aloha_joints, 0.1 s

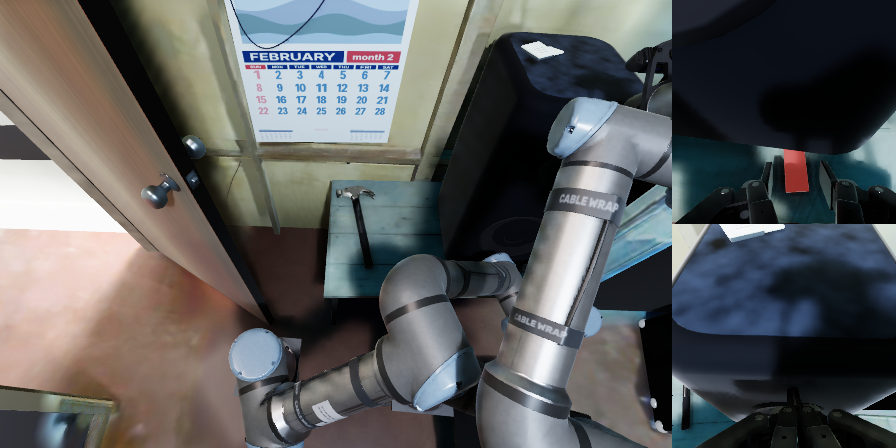R joints -106 -72 -83 -87 99 -17, 393 -417 561, 51 2 -86, 5 -100 0, 0. L joints -158 -136 -80 -43 125 -73, 305 -485 27, 59 9 -80, 14 -99 -1, 46. Camera -128 31 1078, 48 3 -88, 8 -100 2
[-2.758, -2.382, -1.401, -0.756, 2.182, -1.275, 0.53, -1.850, -1.251, -1.443, -1.513, 1.735, -0.293, 0.00]

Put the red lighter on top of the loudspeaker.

[-2.758, -2.392, -1.391, -0.771, 2.191, -1.291, 0.52, -1.850, -1.251, -1.443, -1.513, 1.735, -0.293, 0.00]
